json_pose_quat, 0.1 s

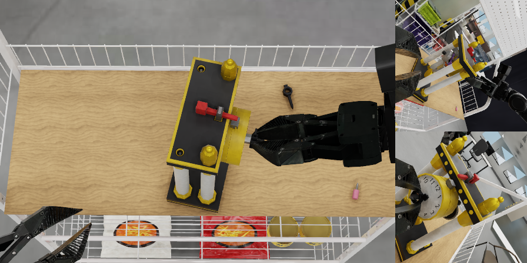R 550 -60 165, 2 95 -32, 85 -19 -49, 20. L 423 194 186, 62 -76 -20, -75 -50 -43, 21. Camera 238 30 1025, 35 0 -94, 1 -100 0
{"right": {"position": [0.550, -0.060, 0.165], "rotation": [0.504, -0.713, -0.390, -0.291], "gripper": 0.020}, "left": {"position": [0.423, 0.194, 0.186], "rotation": [0.134, 0.607, -0.480, 0.619], "gripper": 0.021}}

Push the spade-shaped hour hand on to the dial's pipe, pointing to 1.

{"right": {"position": [0.550, -0.057, 0.165], "rotation": [0.504, -0.714, -0.388, -0.291], "gripper": 0.000}, "left": {"position": [0.422, 0.194, 0.186]}}
